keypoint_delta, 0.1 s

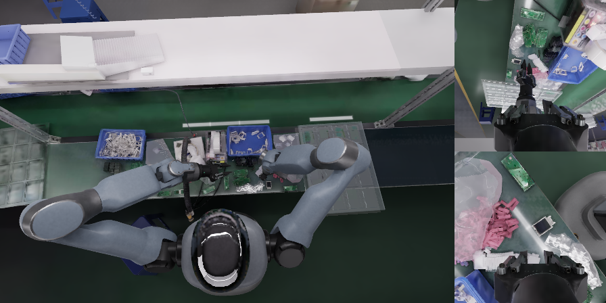R 195 1254 268, 0 100 -1, -57 -1 -82, 30. L 8 988 243, 74 64 21, -27 0 96, 27. Camera 1287, 0 95 31, 100 0 0

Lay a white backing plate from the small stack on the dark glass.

R475502521513500497487501509 L500500500501500496499500504
